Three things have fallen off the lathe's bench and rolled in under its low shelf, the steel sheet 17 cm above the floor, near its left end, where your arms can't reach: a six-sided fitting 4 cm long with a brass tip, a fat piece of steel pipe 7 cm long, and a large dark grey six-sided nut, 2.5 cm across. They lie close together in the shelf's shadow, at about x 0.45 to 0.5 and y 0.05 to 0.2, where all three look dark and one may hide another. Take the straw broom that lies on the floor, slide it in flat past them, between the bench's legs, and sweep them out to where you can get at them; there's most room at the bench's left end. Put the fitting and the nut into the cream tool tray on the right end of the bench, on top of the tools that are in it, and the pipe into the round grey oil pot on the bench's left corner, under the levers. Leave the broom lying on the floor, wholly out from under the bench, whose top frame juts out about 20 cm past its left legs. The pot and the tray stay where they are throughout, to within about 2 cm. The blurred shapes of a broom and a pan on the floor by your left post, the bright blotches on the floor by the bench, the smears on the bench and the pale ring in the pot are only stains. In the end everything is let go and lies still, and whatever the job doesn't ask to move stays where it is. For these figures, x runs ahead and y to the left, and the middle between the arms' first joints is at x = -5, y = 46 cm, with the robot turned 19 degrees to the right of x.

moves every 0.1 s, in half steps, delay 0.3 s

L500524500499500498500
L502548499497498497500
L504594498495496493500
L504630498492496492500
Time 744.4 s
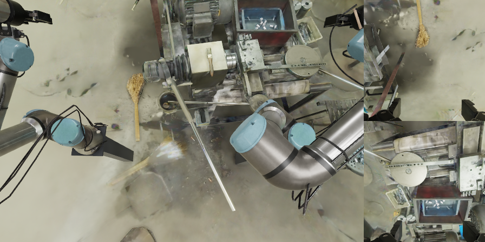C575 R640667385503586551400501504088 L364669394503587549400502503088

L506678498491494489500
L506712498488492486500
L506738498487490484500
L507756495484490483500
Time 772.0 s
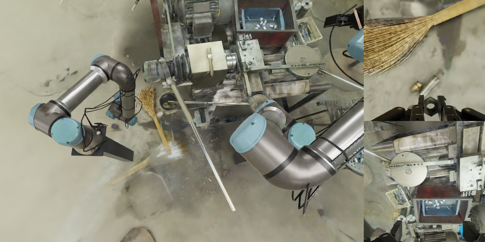C575 R640667385503586551400501504088 L385923389500600500492500400023

L455200506500596500490
L466200506500594500490
L476200504500594500490
L488200503500592500490
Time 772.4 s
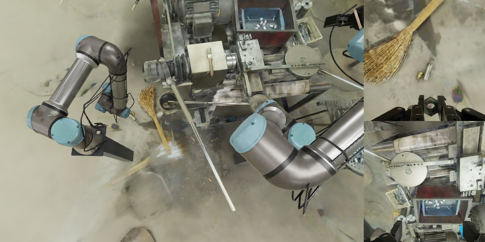C575 R640667385503586551400501504088 L379887390500600500453499412023

L499200503500590500490
L512200504500588500490
L521202504500586500490
L536204503500586500490
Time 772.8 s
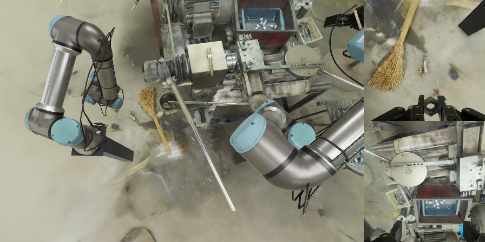C575 R640667385503586551400501504088 L376851392500600499423499436023

L546206502500584500490
L559208502500584500490
L568210502500582500490
L576210505502582499490
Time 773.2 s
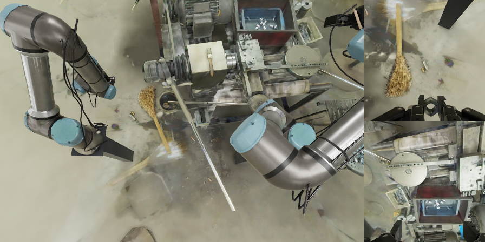C575 R640667385503586551400501504088 L379814393499600499405499468023

L582210505502582499490
L587210505502582499490
L591210506500582500490
L607216503500584500490
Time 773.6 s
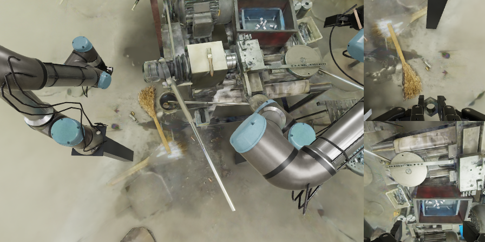C575 R640667385503586551400501504088 L387780394499600500400499502023

L622224502500584500490
L653244497500584500490
L679264493500584500490
L712302488500582500490
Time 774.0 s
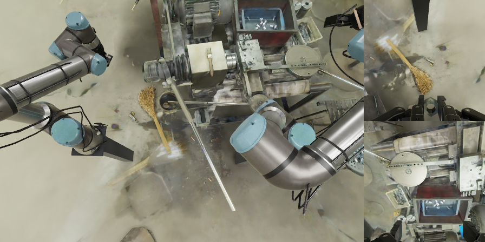C575 R640667385503586551400501504088 L399746396499600500407500536023

L739332486500580500490
L762380480500576500490
L779414478500572500490
L788452474500566500490
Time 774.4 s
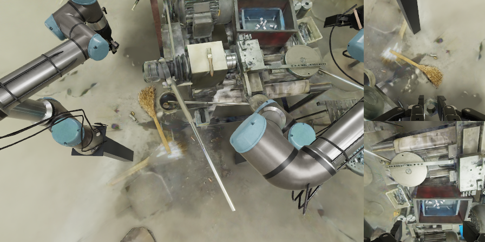C575 R640667385503586551400501504088 L419717396499600500425500566023

L795480471500562500490
L797498470500560500490
L799510469500558500490
L789522471500554500490
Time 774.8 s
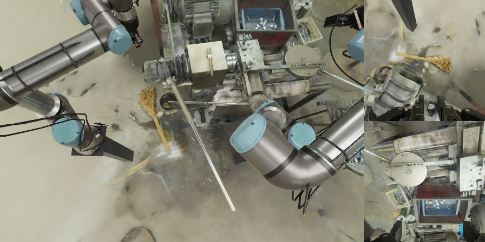C575 R640667385503586551400501504088 L452705394499600500448500586023

L778532471500552500490
L729562479500540500490
L682590485500532500490
L622598493500520500490
